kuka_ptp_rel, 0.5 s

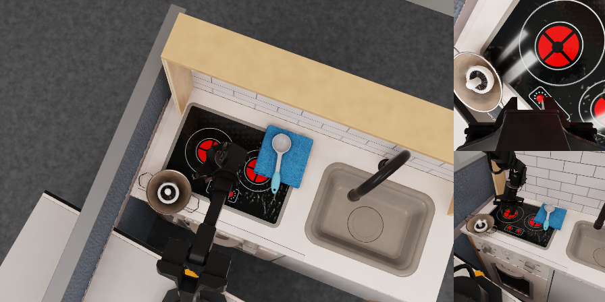R joints 12 20 18 20 67 -47, 282 107 61, -25 19 -95, 73 -61 -31, 24. Camera 116 -15 1270, 18 9 -98, 47 -88 0

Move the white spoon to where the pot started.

PTP_REL {A1 -5.67, A2 1.76, A3 -4.76, A4 -4.99, A5 -1.91, A6 7.63}
